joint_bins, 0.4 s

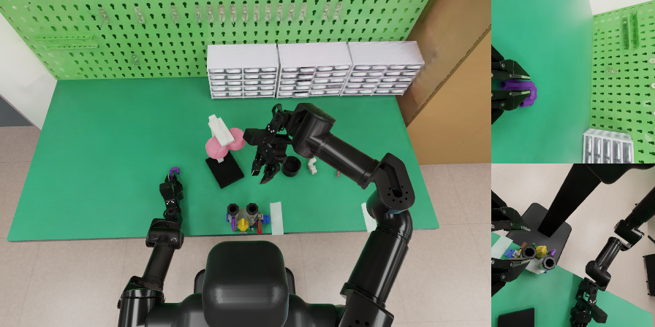R joints -96 -32 95 -83 -46 22 89, 428 -49 352, -51 38 -77, 81 52 -28, 38. L joints -4 18 -15 -68 25 -6 19, 572 328 25, 94 21 -27, 22 -98 0, 14. Camera 28 -7 1248, 45 0 -89, 0 -100 0

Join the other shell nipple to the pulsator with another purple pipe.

133 127 130 115 127 133 115 91 148 144 121 76 116 148 145 0
